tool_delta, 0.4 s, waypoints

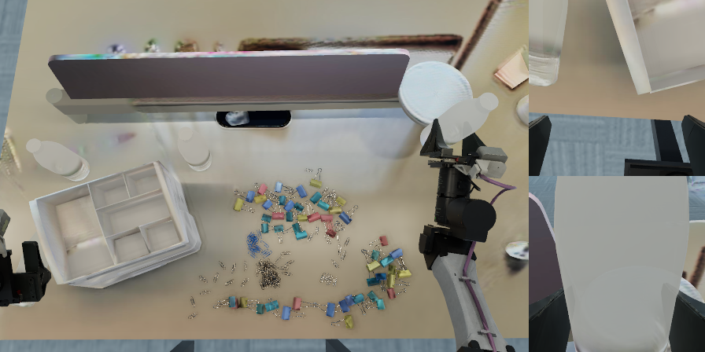R 386 708 282, 10 -25 96, 99 0 -10, 58. L -439 712 -10, -6 90 43, 100 5 4, 87. Camera 1002, 1 97 24, 100 -1 0

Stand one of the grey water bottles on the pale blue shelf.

R455546575493496499482 L504420531502497503500
